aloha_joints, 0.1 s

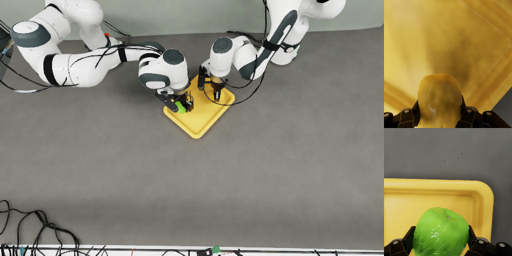R joints 165 -75 -97 -111 -79 100 136, 368 -51 84, 3 -1 -100, -65 -76 -1, 75. L joints -25 15 -27 -138 16 150 30, 293 129 57, 0 2 -100, -100 9 0, 54. Camera 797 37 934, -34 -4 -94, 0 100 -4
[-0.434, 0.263, -0.472, -2.405, 0.280, 2.616, 0.519, 0.60, 2.872, -1.303, -1.689, -1.938, -1.385, 1.748, 2.365, 0.84]

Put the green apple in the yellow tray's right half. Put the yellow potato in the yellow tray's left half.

[-0.465, 0.342, -0.437, -2.362, 0.333, 2.657, 0.463, 0.16, 2.887, -1.489, -1.653, -1.899, -1.514, 1.666, 2.413, 0.40]
